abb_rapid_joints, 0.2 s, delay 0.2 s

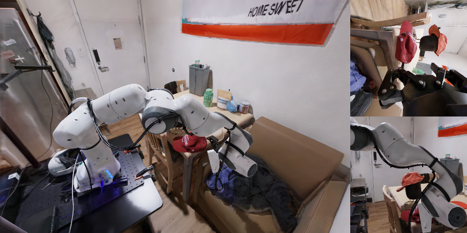R joints -35 64 0 -75 56 92 -61, 612 -153 135, 16 91 -39, -6 40 92, 88. Camera 68 -603 819, 44 70 -57, 85 -53 0
MoveAbsJ [-35.0,63.5,0.4,-75.2,56.4,91.9,-61.4], vmax, fine, tool0;
g_MoveTo 88.2;

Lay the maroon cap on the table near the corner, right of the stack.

MoveAbsJ [-34.8,63.6,0.3,-75.2,56.4,92.5,-61.9], vmax, fine, tool0;
